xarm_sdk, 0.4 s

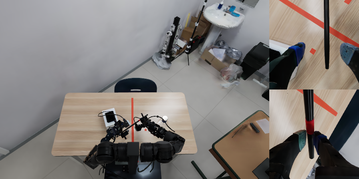R 336 -74 123, 61 32 -72, 60 40 69, 11. L 254 60 164, 47 -45 -76, -81 -55 -18, 57. Camera -197 29 1374, 56 -3 -83, -2 -100 3
right.set_servo_cartesian([335.8, -74.2, 123.1, 136.3, 3.1, 120.9])
right.set_gripper_position(99)
left.set_servo_cartesian([254.4, 60.4, 163.8, -166.3, -38.9, -64.7])
left.set_gripper_position(525)

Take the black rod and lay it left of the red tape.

right.set_servo_cartesian([340.5, -75.8, 128.3, 135.2, 3.2, 120.5])
right.set_gripper_position(0)
left.set_servo_cartesian([254.4, 60.5, 163.7, -166.3, -38.9, -64.8])
left.set_gripper_position(513)
